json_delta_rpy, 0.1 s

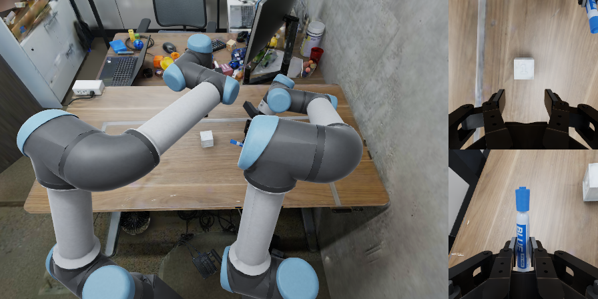R 535 -170 121, -34 45 -83, 94 24 -25, 16. L 631 0 229, 0 0 -100, -99 -14 0, 50. Camera -96 -37 985, 57 -4 -82, -4 -100 2

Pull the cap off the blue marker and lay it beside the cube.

{"right": {"position": {"x": 8.0, "y": 19.4, "z": 2.1}, "rotation": {"roll": 7.0, "pitch": 0.5, "yaw": -0.6}, "grip": 0.00}}
